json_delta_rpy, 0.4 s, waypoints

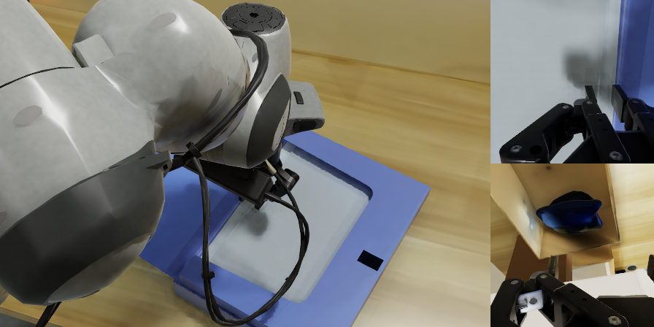R 347 -361 376, 45 2 -89, -1 100 1, 87. L 431 216 71, 0 0 -100, -2 100 0, 22. Camera -78 -110 954, 50 33 -80, 55 -83 0

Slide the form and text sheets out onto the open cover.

{"left": {"position": {"x": 0.6, "y": -0.1, "z": -10.6}, "rotation": {"roll": 0.1, "pitch": 0.0, "yaw": 0.0}, "grip": 0.26}}
